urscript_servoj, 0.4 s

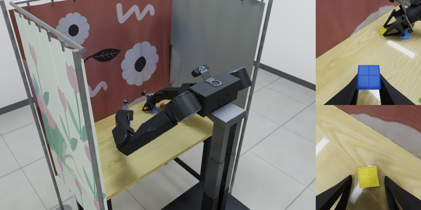R joints -52 1 33 -19 -18 24 24, 659 -57 16, 55 40 -73, 59 -80 0, 54. L joints 38 -33 -47 71 46 -23 -27, 559 159 108, 57 -59 -56, -72 -70 1, 31. Camera -789 1011 1269, 64 -52 -56, -64 -77 0
servoj([-0.9077, 0.0143, 0.5842, -0.3400, -0.3157, 0.4107, 0.4136]) # right
rq_move(117) # right
servoj([0.6637, -0.5800, -0.8232, 1.2313, 0.8047, -0.3949, -0.4674]) # left
rq_move(177) # left

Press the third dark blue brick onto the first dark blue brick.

rq_move(114) # right
servoj([0.6739, -0.5837, -0.8219, 1.2308, 0.8013, -0.4017, -0.4600]) # left
rq_move(255) # left
